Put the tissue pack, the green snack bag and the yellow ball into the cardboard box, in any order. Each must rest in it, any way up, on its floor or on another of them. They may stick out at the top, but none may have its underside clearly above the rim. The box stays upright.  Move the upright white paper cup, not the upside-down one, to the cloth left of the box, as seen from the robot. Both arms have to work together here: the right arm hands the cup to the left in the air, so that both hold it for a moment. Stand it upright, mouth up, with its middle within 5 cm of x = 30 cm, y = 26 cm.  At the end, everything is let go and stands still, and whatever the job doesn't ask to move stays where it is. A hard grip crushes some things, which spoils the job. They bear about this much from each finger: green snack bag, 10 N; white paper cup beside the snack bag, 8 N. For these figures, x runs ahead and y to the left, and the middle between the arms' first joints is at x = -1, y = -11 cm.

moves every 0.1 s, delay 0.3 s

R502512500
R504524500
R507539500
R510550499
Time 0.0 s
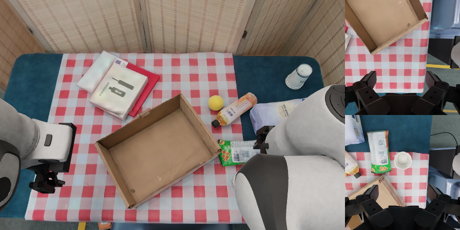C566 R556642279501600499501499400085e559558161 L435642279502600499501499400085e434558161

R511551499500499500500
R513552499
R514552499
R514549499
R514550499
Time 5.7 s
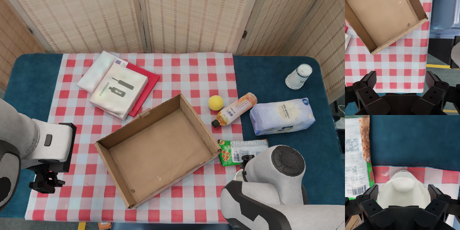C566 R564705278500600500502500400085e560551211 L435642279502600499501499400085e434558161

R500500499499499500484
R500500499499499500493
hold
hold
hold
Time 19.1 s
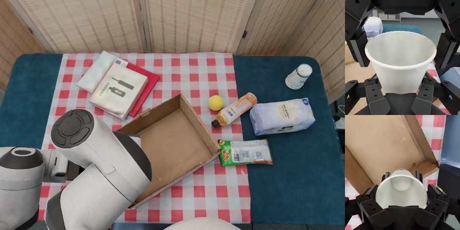C566 R464663282498600500503500400085e545552206 L468675282591542503503500400055e426551211

R550475506 L472499494
R549485507498502498500 L463498493
R546492508498504498500 L458498493
R543498508498506498500 L454498494
R538503507498510498500 L452498494
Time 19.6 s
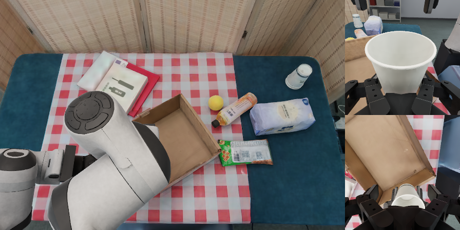C566 R477652285498600501502502400085e549550197 L462675280591542503504499400055e425551211

R534507507498513498500 L451500494502502501500
R531509507498516499500 L451502494503503501500
R530511509498518499500 L451504494503503501500
R531512512499520499500 L451505494502504501500
R532513515500520499500 L450505494502504502500
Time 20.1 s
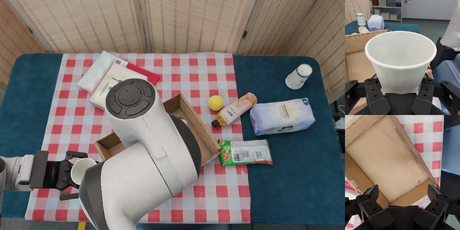C566 R489652289499600501493501400085e551550193 L446673277591541505506498400055e422552210

R532514516500520499500 L450507494502504502500
R532515516500520499500 L449507494502504502500
R532516517500520499500 L449508493502504501500
R532517518500520499500 L452517493502504501500
R532518519500520499500 L454526494502504501500
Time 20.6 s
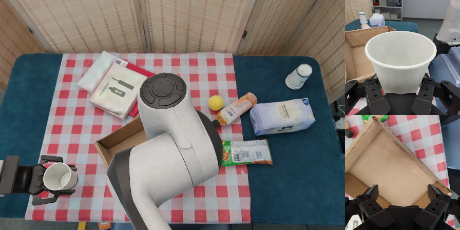C566 R500656293500600500471500404085e551550194 L428673274591541505506498400055e421553216

R531518519500520499500 L458533494501504501500
R531519519499519498500 L469543497501505501500
R532519519499519498500 L480551500501505501500
R532519520499519498500 L488555504502504500500
R533520521500519497500 L494558506502504500500
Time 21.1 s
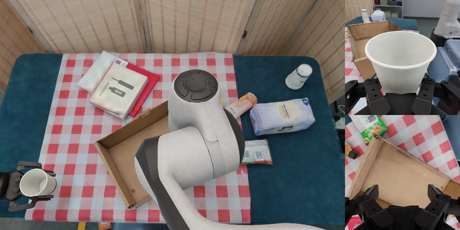C566 R513661299498600500448499415085e552550196 L411679270591542505507499400055e419559231

R535520521500520497500 L495559506503503500500
R533520520500519497500 L495557507503503500500
R536521522499520497500 L495552507503502501500
R539522523499522497500 L494547507503502501500
R533519520499518497500 L494536507504502502500
